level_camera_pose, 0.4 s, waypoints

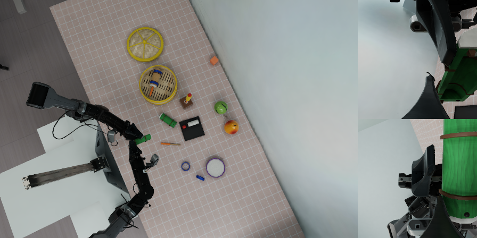R -210 944 -4, -36 28 89, -24 89 -38, 38. L -183 963 28, 85 -1 -53, -24 89 -39, 50. Camera 1199, 0 99 12, 100 0 0
R447736249464528589476589462038 L454741257585499447476589461050

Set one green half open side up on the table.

R448736249464528589476589462031 L455741257584499446476589462033
